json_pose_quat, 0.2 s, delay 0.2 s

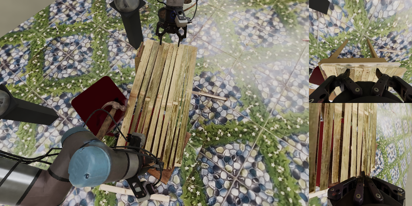R 753 -69 46, 41 26 -88, 73 48 48, 0. L 408 384 17, 28 -39 -88, 82 57 1, 88. Camera 702 -8 600, -21 18 -96, 72 69 -3
{"right": {"position": [0.753, -0.069, 0.046], "rotation": [0.121, 0.462, 0.851, 0.218], "gripper": 0.000}, "left": {"position": [0.408, 0.384, 0.017], "rotation": [0.222, 0.450, 0.857, -0.113], "gripper": 0.088}}

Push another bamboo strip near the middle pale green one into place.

{"right": {"position": [0.748, -0.062, 0.032], "rotation": [0.133, 0.459, 0.845, 0.240]}, "left": {"position": [0.407, 0.386, 0.015], "rotation": [0.219, 0.450, 0.858, -0.113]}}
